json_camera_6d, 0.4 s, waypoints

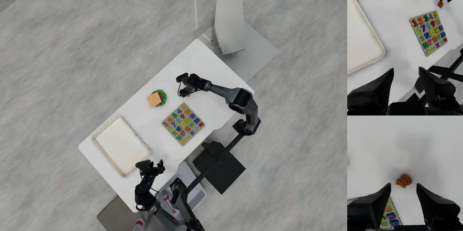R 101 -163 927, 0 12 99, 89 -45 6, 59. L -101 283 788, 20 -31 93, 90 -31 -30, 60. Camera 943, 0 -12 -99
{"right": {"position": [0.101, -0.163, 0.927], "rotation": [-0.456, -0.884, 0.105, 0.890, -0.452, 0.057], "gripper": 0.059}, "left": {"position": [-0.101, 0.283, 0.788], "rotation": [-0.383, -0.897, -0.221, 0.903, -0.312, -0.296], "gripper": 0.060}}

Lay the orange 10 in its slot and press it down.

{"right": {"position": [0.101, -0.163, 0.927], "rotation": [-0.456, -0.884, 0.105, 0.890, -0.452, 0.057], "gripper": 0.060}, "left": {"position": [-0.099, 0.285, 0.791], "rotation": [-0.383, -0.899, -0.213, 0.900, -0.312, -0.305], "gripper": 0.060}}
